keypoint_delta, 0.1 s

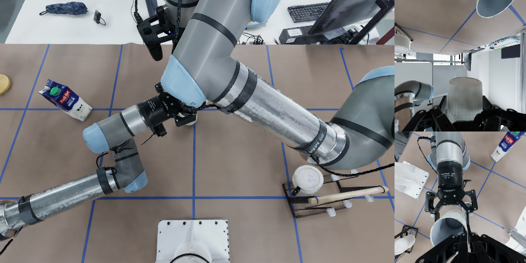R -17 435 336, 1 100 -2, -46 2 89, 5. L 4 467 302, 87 0 49, -49 1 87, 88. Camera 795, 1 94 35, 100 -1 0

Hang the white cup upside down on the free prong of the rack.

R500500500497500504502500495 L507499505503500497498500505
